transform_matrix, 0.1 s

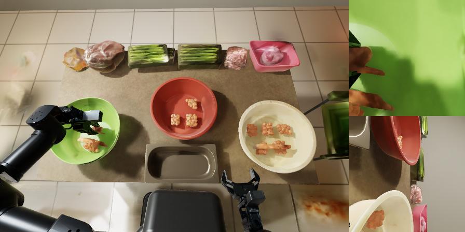R 253 -230 122, 95 12 -28, 12 -99 -2, 107. L 412 443 42, -1 -22 -98, -100 -6 3, 31. Camera 147 7 947, 37 4 -93, 6 -100 -2
right matrix: 0.276 0.121 0.954 0.253 0.018 -0.993 0.120 -0.230 0.961 -0.016 -0.276 0.122; gripper: 0.107
left matrix: 0.063 -0.998 -0.013 0.412 -0.974 -0.059 -0.219 0.443 0.218 0.026 -0.976 0.042; gripper: 0.031

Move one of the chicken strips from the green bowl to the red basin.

left matrix: 0.059 -0.998 0.007 0.420 -0.974 -0.059 -0.221 0.439 0.221 0.007 -0.975 0.090; gripper: 0.025
